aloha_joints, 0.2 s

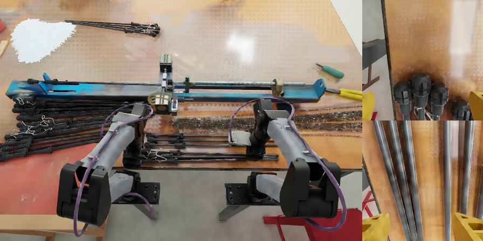R joints -1 66 38 -61 -4 -86, 161 -221 52, 2 7 -100, 100 -9 2, 56. L joints -12 63 36 -64 -10 -103, 141 229 53, 1 17 -99, 100 1 1, 85. Camera -173 40 854, 50 1 -87, 1 -100 0
[-0.210, 1.091, 0.620, -1.124, -0.169, -1.789, 0.91, -0.011, 1.144, 0.655, -1.057, -0.073, -1.492, 0.60]

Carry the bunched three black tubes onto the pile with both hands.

[-0.210, 1.091, 0.620, -1.124, -0.169, -1.789, 0.91, -0.238, 1.136, 0.645, -1.114, -0.121, -1.814, 0.61]
